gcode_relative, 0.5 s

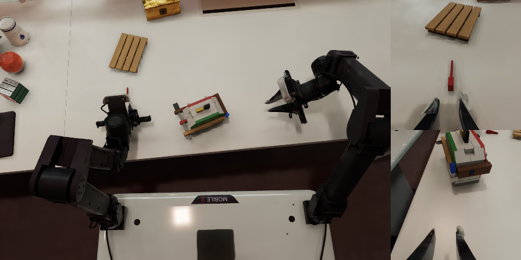R 316 -185 95, -15 84 -52, 98 18 0, 21. L 353 282 30, 88 6 -48, 8 -100 1, 22. Camera -36 55 902, 33 0 -95, -3 -100 -1

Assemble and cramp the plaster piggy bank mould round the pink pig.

T1 G91 G1 X0.0 Y0.0 Z0.0 A0.0 B0.0 C0.0 S21.7
T2 G91 G1 X19.2 Y1.1 Z-8.2 A0.2 B-0.4 C-0.4 S23.0
